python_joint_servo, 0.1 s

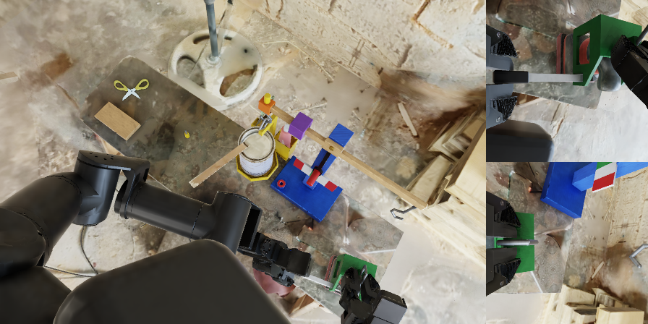R joints 4 -62 51 -118 -57 4 -36, 336 -208 142, 71 19 -68, 25 -97 -2, 12. L joints 152 150 104 -107 27 50 -4, 255 -70 82, 13 -54 -83, -97 -26 1, 16. Camera 148 18 995, 29 21 -93, 58 -81 0
right.servo_j([0.075, -1.083, 0.898, -2.055, -0.986, 0.067, -0.624])
right.gripper.move(0.012)
left.servo_j([2.661, 2.617, 1.820, -1.861, 0.464, 0.878, -0.076])
left.gripper.move(0.016)

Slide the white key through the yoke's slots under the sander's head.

right.gripper.move(0.000)
left.servo_j([2.655, 2.633, 1.818, -1.849, 0.462, 0.883, -0.077])
left.gripper.move(0.000)
